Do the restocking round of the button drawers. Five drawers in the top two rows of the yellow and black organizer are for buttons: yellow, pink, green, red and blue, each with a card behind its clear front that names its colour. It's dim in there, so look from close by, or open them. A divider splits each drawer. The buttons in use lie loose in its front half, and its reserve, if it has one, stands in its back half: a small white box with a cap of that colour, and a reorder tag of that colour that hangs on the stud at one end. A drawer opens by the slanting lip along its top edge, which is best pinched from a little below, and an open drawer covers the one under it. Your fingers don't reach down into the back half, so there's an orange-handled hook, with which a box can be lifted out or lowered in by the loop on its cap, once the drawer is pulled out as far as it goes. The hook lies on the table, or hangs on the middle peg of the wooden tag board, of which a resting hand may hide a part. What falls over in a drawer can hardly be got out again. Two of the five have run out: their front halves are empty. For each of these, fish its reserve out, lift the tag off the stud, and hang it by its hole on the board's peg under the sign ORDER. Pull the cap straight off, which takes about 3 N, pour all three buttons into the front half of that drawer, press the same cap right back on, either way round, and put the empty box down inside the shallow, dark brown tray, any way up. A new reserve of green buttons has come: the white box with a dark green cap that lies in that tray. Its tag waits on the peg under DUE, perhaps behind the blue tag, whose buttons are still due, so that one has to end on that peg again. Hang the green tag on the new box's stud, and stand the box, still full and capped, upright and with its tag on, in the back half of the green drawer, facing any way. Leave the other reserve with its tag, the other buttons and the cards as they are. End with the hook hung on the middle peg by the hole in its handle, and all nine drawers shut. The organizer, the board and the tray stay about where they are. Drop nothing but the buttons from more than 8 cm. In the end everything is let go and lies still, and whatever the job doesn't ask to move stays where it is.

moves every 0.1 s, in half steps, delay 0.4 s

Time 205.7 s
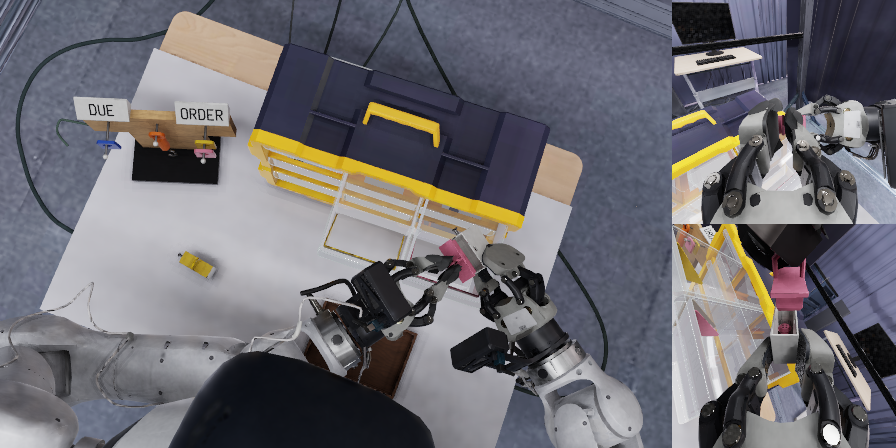C580 R550757290445501583557427538024e590735161 L542740284583494555555500416003e410753253

hold
R499500498520500471490
R500500500540498441490
R497502499543498432490
R500500500545500431490
R497498499534500449490
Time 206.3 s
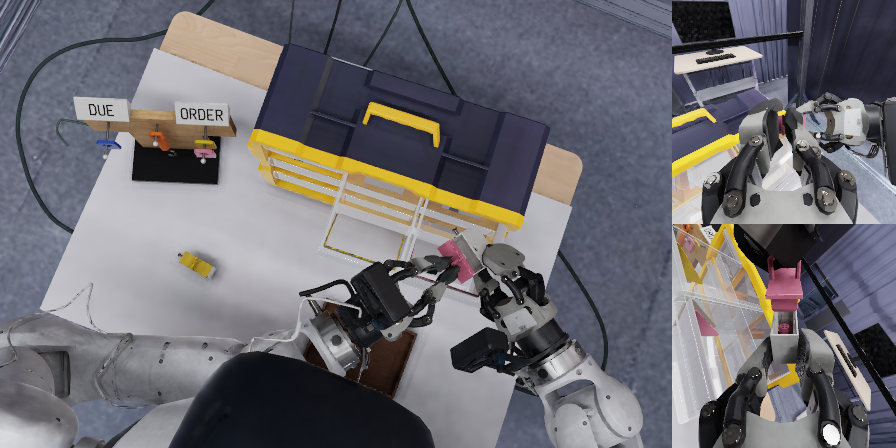C580 R551756290445500584553423535024e591735161 L541741284583494555555500416003e410753253

R498498501523500466490
R500498500521498468490
R498496501522498470490
R503498501520500471490
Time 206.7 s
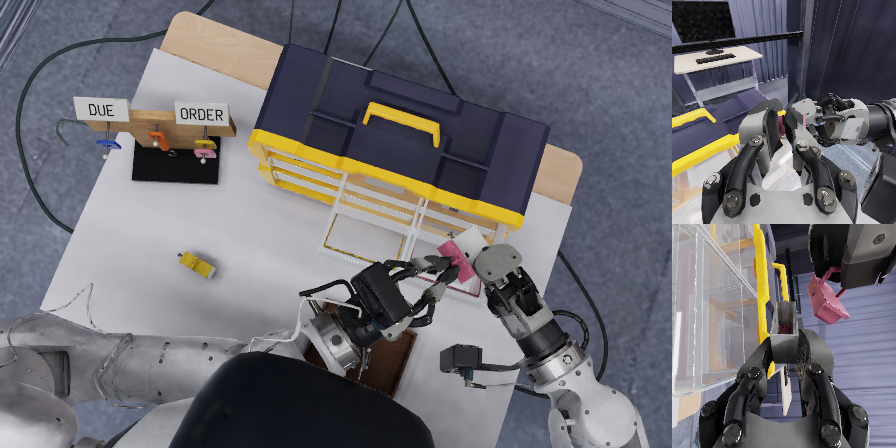C580 R550757290445501583510401507024e591734161 L541741284583494555555500416003e410753253

R500498500520500471490
R500498500520500471490
R501498502520500471490
R503498501522500470490
